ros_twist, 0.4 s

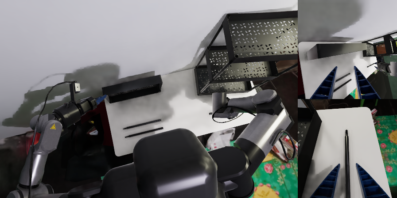R 215 -525 54, -3 -58 -82, -100 5 0, 35. L 400 172 296, 44 -67 -60, -17 -71 68, 37. Camera 132 5 1160, 23 -6 -97, -24 -97 0

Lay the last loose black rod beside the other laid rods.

right_twist: {linear: {x: 0.005, y: 0.001, z: -0.058}, angular: {x: 0.00, y: 0.00, z: 0.01}}
right_gripper: {position: 0.036}
left_twist: {linear: {x: 0.000, y: 0.000, z: 0.000}, angular: {x: 0.00, y: 0.00, z: 0.00}}
left_gripper: {position: 0.036}
